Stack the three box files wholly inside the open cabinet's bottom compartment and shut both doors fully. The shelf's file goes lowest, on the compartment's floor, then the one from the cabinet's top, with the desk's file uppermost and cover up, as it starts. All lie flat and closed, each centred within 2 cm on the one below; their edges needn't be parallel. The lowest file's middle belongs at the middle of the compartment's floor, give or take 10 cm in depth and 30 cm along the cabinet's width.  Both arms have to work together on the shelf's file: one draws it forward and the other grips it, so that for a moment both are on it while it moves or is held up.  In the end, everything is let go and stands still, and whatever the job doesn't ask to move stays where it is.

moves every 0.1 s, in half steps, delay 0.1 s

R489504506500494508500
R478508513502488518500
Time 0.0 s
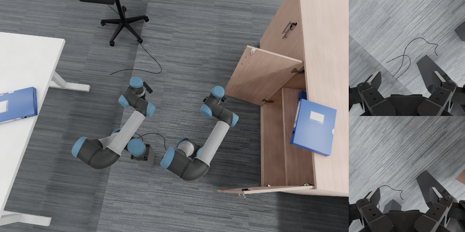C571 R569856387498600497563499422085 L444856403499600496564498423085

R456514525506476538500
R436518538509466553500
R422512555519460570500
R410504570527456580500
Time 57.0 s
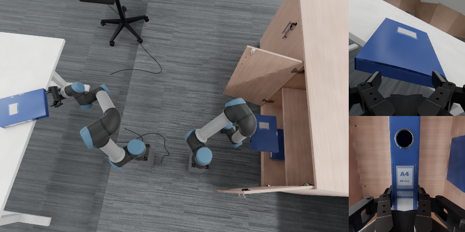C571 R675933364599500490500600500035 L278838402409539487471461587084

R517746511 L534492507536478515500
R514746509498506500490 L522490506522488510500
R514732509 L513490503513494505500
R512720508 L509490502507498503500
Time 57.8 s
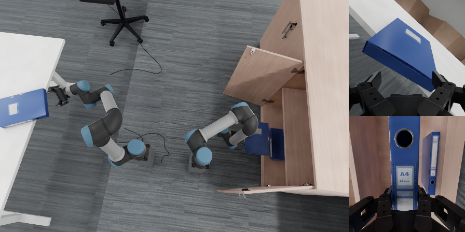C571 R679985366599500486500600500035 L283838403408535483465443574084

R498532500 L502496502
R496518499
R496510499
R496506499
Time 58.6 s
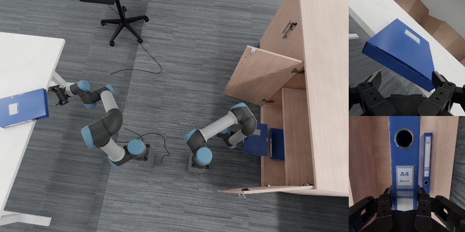C571 R679991366599501485499600500035 L283837403408535483465443574084

hold
R524502497 L496506499509498506500
R545506493 L492510500519496510500
R593514487 L487518499537492521500
R637522480 L483524497551490528500
R676530474 L479530496563486536500
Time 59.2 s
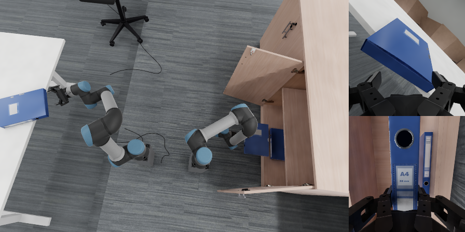C571 R684992366599501485499600500035 L283838404406532485467436570084

R706536470 L476534495570486541500
R724540466 L476536493572484542500
R734540464 L476538493574484544500
R721540464 L476538491576484543500
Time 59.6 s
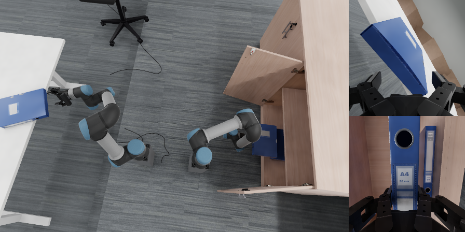C571 R707996363599501485499600500035 L280842404403521487476415548084

R708540467 L474536493576484543500
R664544472 L465534491572486540500
R622546479 L457532489567486537500
R583546485 L444524485549490529480
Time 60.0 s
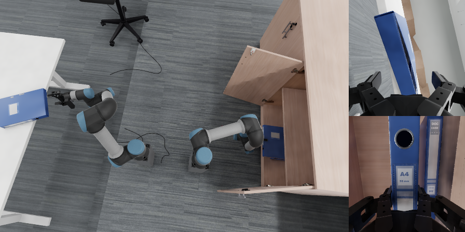C571 R731999359599501485499600500035 L277846404401508485490402518084

R553544489 L433516483532494518480
R531532494 L423510481519496510480
R517522494 L419504482509498506490
R509514496500500498526 L421502482505498503495
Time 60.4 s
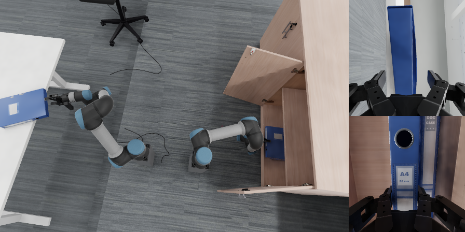C571 R739999358599501485499600501035 L270848402402501483499400502067

R505508497500500498526 L425502483
R504504497500500500526 L444502487
R504502497500500500526 L462502492
R482500502498500500525 L476500495500500500460
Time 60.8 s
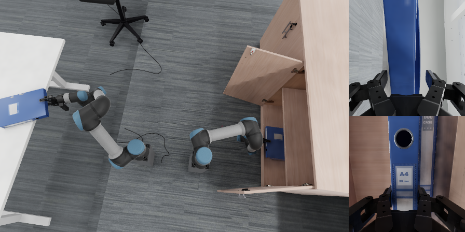C571 R740999358599500485500600501037 L262848401402500482500400500065

R460500504498500500510 L487500497500500500460
R428496509499500504500 L491500498500500500460
R405490514500500510500 L494500499
R427468511504500528524 L496500499500500500460
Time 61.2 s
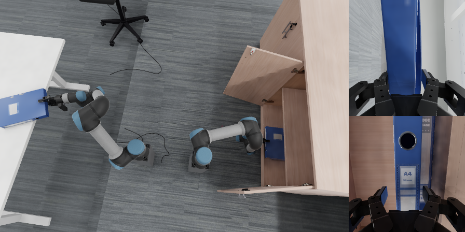C571 R736999358599501485499600500061 L260848400402500482500400500043

R457448509507498543524 L498500498500500500464
R493436504509498555524 L508482498500500500465
R518428498511498561524 L516464497500500500465
R544440495508500549515 L558446494500510500465
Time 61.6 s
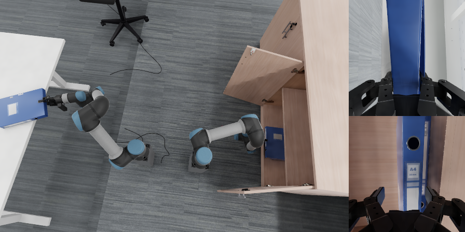C571 R730999359598516486484599502078 L259848400402501482499400500035

R559454490505500536500 L598434490500520500490
R571468489504500520500 L636430486500530500490
R582478489502500510500 L660430485500536500490
R585484488 L648440486502534502490
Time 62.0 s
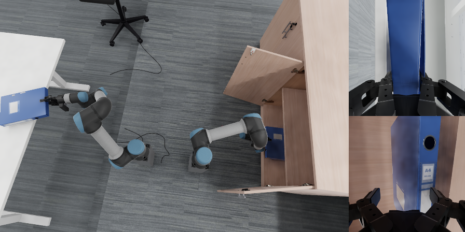C571 R736998358593533487467594504085 L268842399401501488499400501035

R589488488 L628452488502530502490
R582492489 L590466490502520502490
R575496488 L558478494502514500490
R562498491 L534486497500508500490
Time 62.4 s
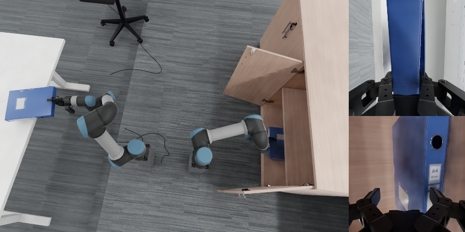C571 R746997357593534487466594505085 L283836397400501500499400501035

R549500492 L518492498
R534500495 L512494500
R520502496 L508496500
R510502498 L506496501
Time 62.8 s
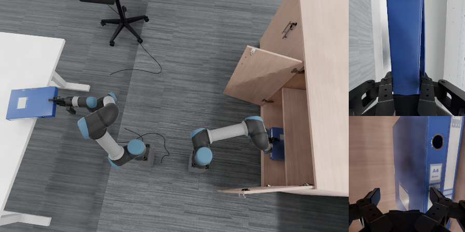C571 R753996356593534487466594505085 L286835397400501503499400501035

R504502499 L504496501
hold
hold
hold
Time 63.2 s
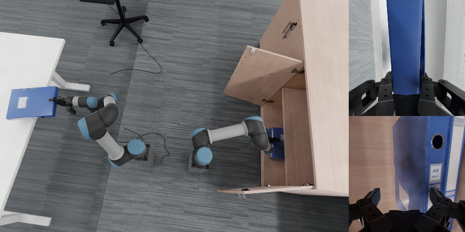C571 R754996356593534487466594505085 L287834397400501503499400501035

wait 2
L510500518500506500490
L520500539500514500490
L547500578500530500490
L570502612500544500490
L601504642500558500490
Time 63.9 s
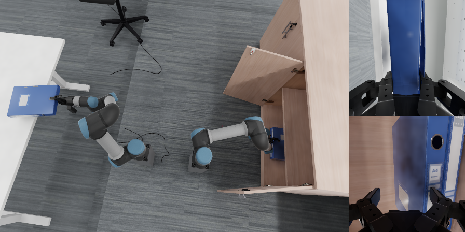C571 R754997356593534487466594505085 L289834401400501509499400501035

L624506662500566500490
L645506668500572500490
L662506669500574500490
L680506657500576500490
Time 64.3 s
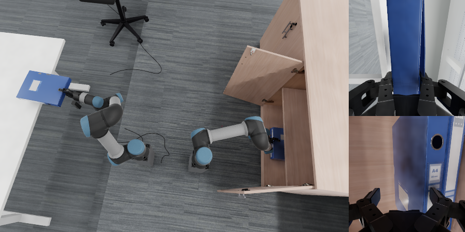C571 R754997356593534487466594505085 L302835420406501534500400501035

L693506644500578500490
L704508629500578500490
L713508619500576498490
L717508610500576498490
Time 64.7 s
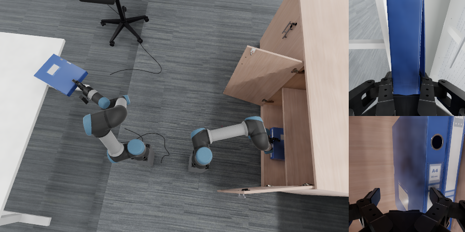C571 R754997356593534487466594505085 L324836438421501562500400501035

L720510606500574498490
L721510601502574500490
L723512599502574500490
L724512595502572500490
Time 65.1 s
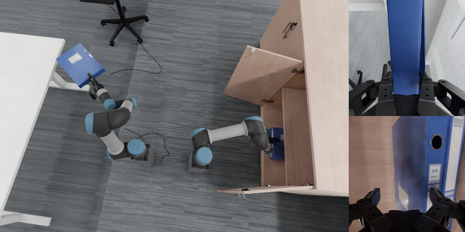C571 R754997356593534487466594505085 L350837451444501583500400501035

L725514592500572500490
L727516590500570500490
L729518587500570500490
L728522585500570500490
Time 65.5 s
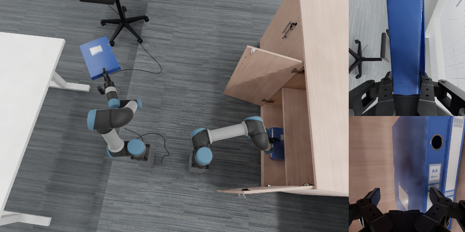C571 R754997356593534487466594505085 L377838463471500596500400500035

L728522584500568500490
L729524581500568500490
L729526579500566500490
L729528579500566500490
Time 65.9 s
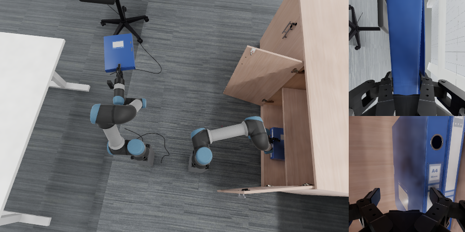C571 R754997356593534487466594505085 L404840473499500600500400500035

L728530577500566500490
L730534575500566500490
L730536573500566500490
L729540571500564500490
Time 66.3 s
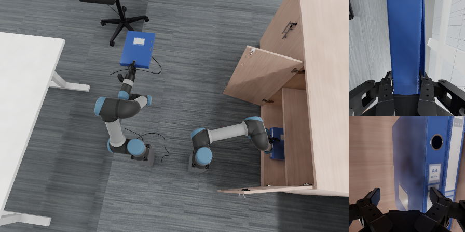C571 R754997356593534487466594505085 L431843482527500596500400500035

L729542569500564500490
L730548556500562500490
L732554544498562500490
L734560527498562500490
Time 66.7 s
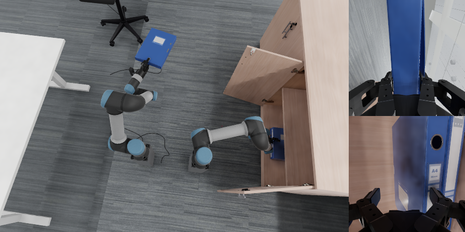C571 R754997356593534487466594505085 L459848490551500586500400500035

L733564513498562500490
L732568497498564500490
L732572485500564500490
L729576471500564500490
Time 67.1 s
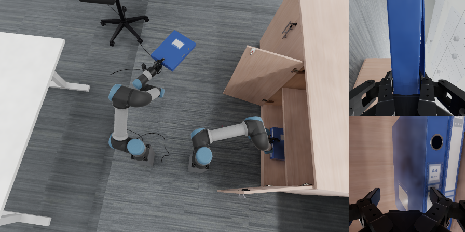C571 R754997356593534487466594505085 L483853493569500572500400500035

L724580460500564500490
L722584446498564500490
L717588435498566500490
L710592420498566500490
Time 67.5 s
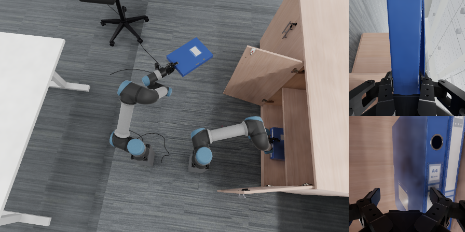C571 R754997356593534487466594505085 L514863488587500549500400500035

L704594411498566500490
L686592404498562500490
L670588402500558500490
L634574415500548500490
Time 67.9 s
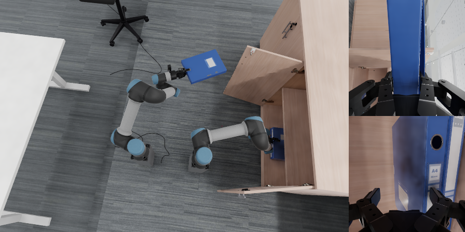C571 R754997356593534487466594505085 L538873478597500524500400500035

L604562429500538500490
L568544453498526500490
L541530471498516500490
L521518485498508500490
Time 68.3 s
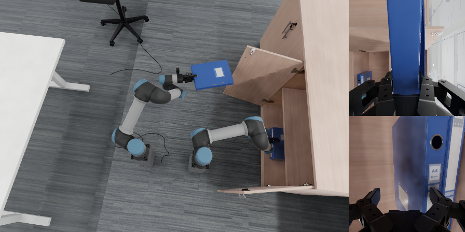C571 R754997356593534487466594505085 L552880469600499507499400500035

L511512494
L505510497
L504508499
L502506500
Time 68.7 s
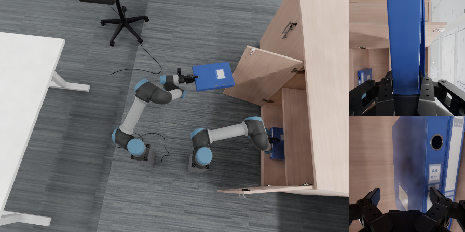C571 R754997356593534487466594505085 L554882468600499504499400500035

L502504500
hold
hold
hold
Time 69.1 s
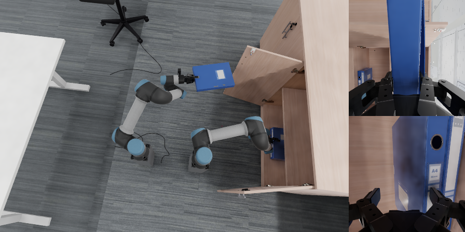C571 R754997356593534487466594505085 L554882468600500504500400500035

hold
R480492502
R458486507
R415470512
R379454519
R346434534498496500500
R324416549496490501500
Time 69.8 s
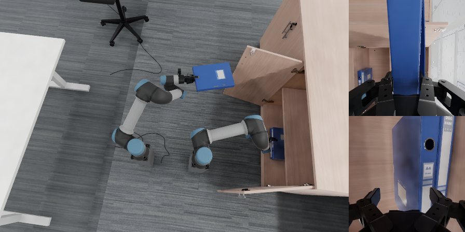C571 R745995357593535487466594505085 L554882468600500504500400501035

R328396575489478504500
R336380597485466507500
R365366626477452509500
R390356647471440510500
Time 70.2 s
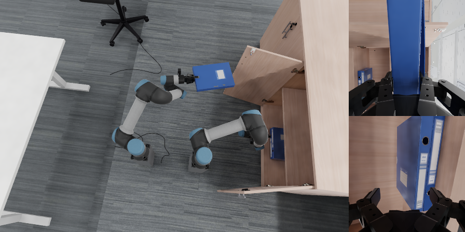C571 R725984365593536493464593498085 L554882468600500504500400501035

R407350660467430509500
R416348668463424508500
R412346667464420505500
R404346667464418501500
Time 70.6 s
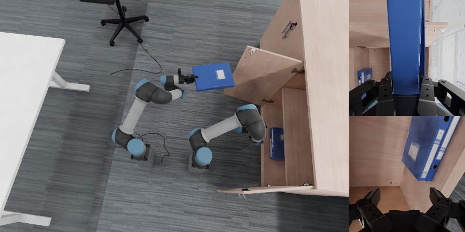C571 R713966383591540513463590477085 L554882468600500504500400501035

R392346659465416499500
R380348651467416497500
R366350642470418494500
R356352634472418492500
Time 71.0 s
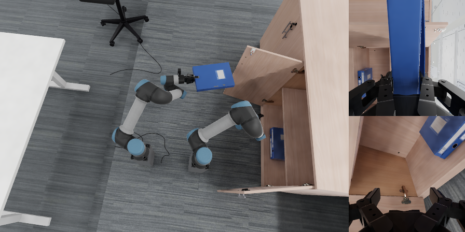C571 R701948402582544536475584453085 L554882468600500504500400500035

R346354624475420489500
R338354615479420486500
R327356603480422484500
R319358595484422483500
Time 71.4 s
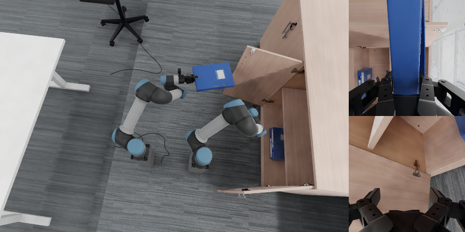C571 R684931418568547557497579439085 L554882468600500504500400500035

R313362584486424480500
R307364575488424480500
R303366563491426477500
R299368554493426477500
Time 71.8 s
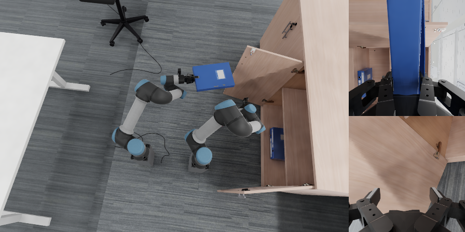C571 R662915428551546573523574437085 L554882468600500504500400500035

R295370545497428476500
R293372535499430476500
R289374525501430475500
R287376516503432475500
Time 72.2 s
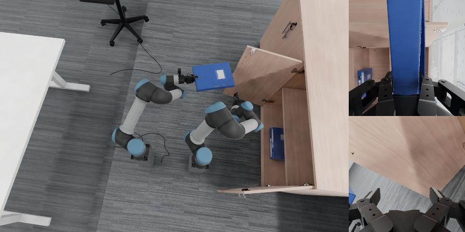C571 R639899434531544584547569446085 L554882468600500504500400500035

R285378506507432474500
R283380498509434474500
R296388489511438475500
R307396485514444477500
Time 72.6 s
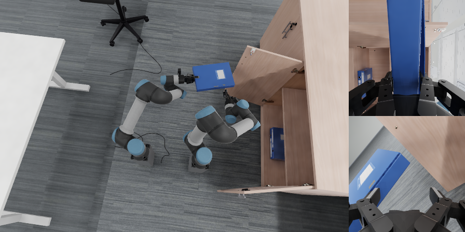C571 R613884436511540591567564463085 L554882468600500504500400500035

R341416482512454481500
R374434483509464484500
R416458487506476491500
R447474491505486493500
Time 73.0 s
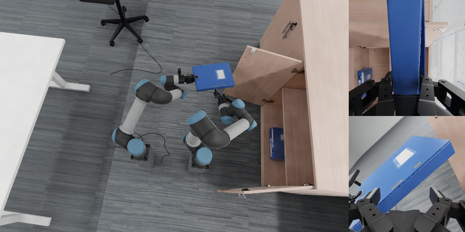C571 R594874434496535593578559481085 L554882468600500504500400500035

R470486494502492498500
R483494497
R491496498
R494498499
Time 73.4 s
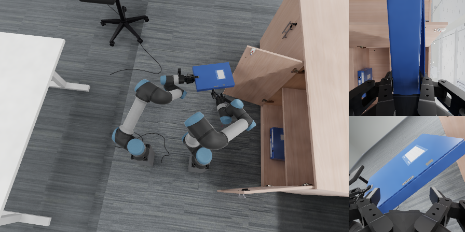C571 R589871433492535594580558485085 L554882468600500504500400500035

R496498499
hold
hold
hold
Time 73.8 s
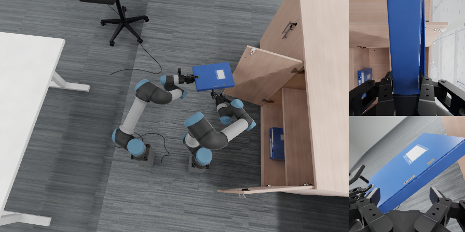C571 R588871433491535593580558486085 L554882468600500504500400500035

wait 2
R503506504504502509500
R503510505506504519500
R502516510510506539500
R504524511513510554500
R505530513518512566500
R505532515520514576500
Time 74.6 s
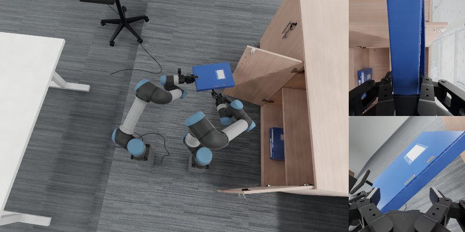C571 R588872434489530595572568487085 L554882468600500504500400500035

R505534515521514579500
R506536517521514581500
R506536517521514583500
R506536517521512583500
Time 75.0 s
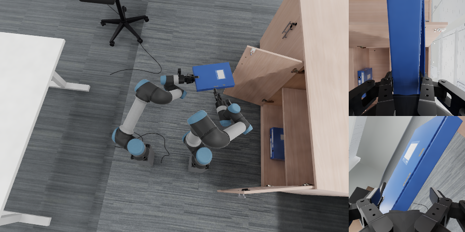C571 R589876436488517598546588490085 L554882468600500504500400500035

R504534522521512581500
R504532528520512578500
R499524543514508558480
R498518558510506541480
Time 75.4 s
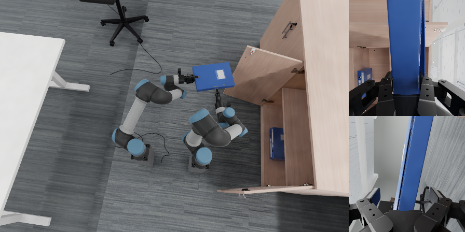C571 R590880439489505599514599497085 L554882468600500504500400500035

R496512568505504524480
R493508577503502514490
R495504577501502506489
R497502572
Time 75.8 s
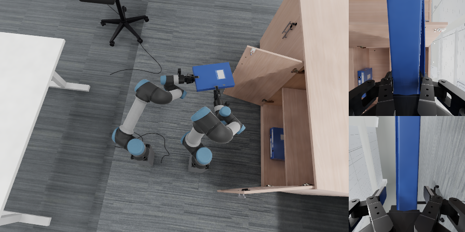C571 R589882446491501600501600499065 L554882468600500504500400500035

R499500555
R499500537
R503502522500500500460
R502502512500500502460
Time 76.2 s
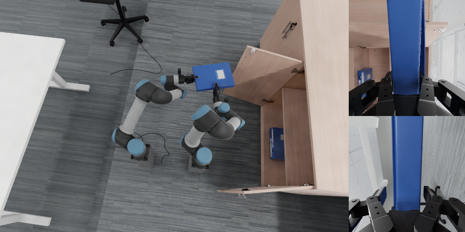C571 R588882453491500600500600500065 L554882468600500504500400500035

R504502507500500502460
R503502505
R505500503500500500460
R502500502500500500460
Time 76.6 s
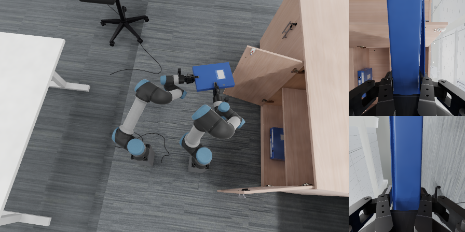C571 R588882454491500600500600500040 L554882468600500504500400500035

R502498502500500500466 L500500500500500500467
R502498500500500500466 L500500500500500500467
R502498500500500500466 L500500500500500500467
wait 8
L500500500500500500540
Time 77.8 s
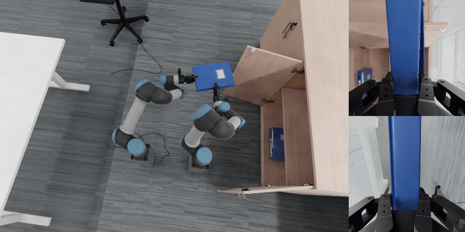C571 R588882454491500600499600500034 L554882468600500504499400500033

L500500500500500500540
L500500500500500500540
L500500500500500500540
R500500500500502500464 L500500500500500500540
